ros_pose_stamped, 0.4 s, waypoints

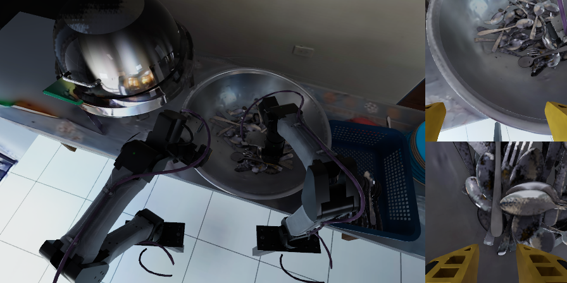R 267 -170 103, -3 -7 -100, 97 -25 -1, 31. L 235 96 246, 56 -33 -76, -51 -86 0, 93. Camera -102 12 909, 46 3 -89, 4 -100 -1
right_pose: {position: {x: 0.2671, y: -0.1698, z: 0.1033}, orientation: {x: 0.790, y: 0.612, z: -0.035, w: 0.019}}
right_gripper: {position: 0.0312}
left_pose: {position: {x: 0.2351, y: 0.0956, z: 0.2462}, orientation: {x: 0.905, y: -0.247, z: 0.335, w: 0.091}}
left_gripper: {position: 0.0925}

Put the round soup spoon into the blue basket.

right_pose: {position: {x: 0.2654, y: -0.1728, z: 0.0482}, orientation: {x: 0.790, y: 0.612, z: -0.032, w: 0.019}}
right_gripper: {position: 0.0321}
left_pose: {position: {x: 0.2350, y: 0.0956, z: 0.2465}, orientation: {x: 0.904, y: -0.247, z: 0.336, w: 0.091}}
left_gripper: {position: 0.0930}
